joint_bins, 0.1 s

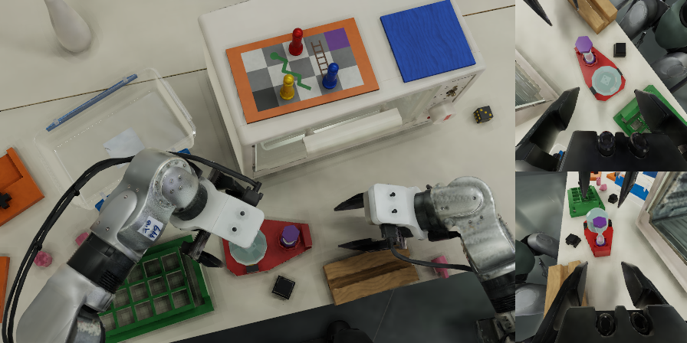R joints -22 -51 6 -1 22 16 75, 242 -127 50, 10 83 -54, 99 -15 -4, 44. L joints -80 41 -60 16 -14 5 -85, 260 23 69, -31 -39 -87, -78 62 1, 76. Camera 142 16 819, 25 -5 -97, -21 -98 0

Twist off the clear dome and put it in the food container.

126 129 132 131 129 124 127 137 127 128 127 128 127 128 128 236
